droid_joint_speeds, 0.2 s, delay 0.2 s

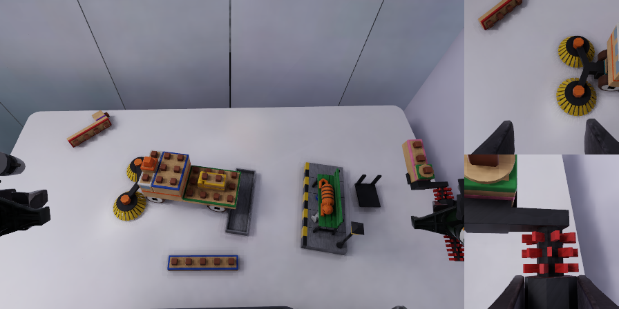R joints -53 77 -21 -75 -23 27, 244 -490 130, 67 -30 -68, -9 -94 32, 31. L joints -4 37 -41 3 52 -4, 209 294 278, 70 -5 -72, -5 -100 2, 46. Camera 2 -33 704, 55 -1 -83, -2 -100 0

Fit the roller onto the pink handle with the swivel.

[0.04, 0.30, -0.02, 0.03, 0.20, -0.12, 1.00, 0.00, 0.00, 0.00, 0.00, 0.00, 0.00, 0.54]
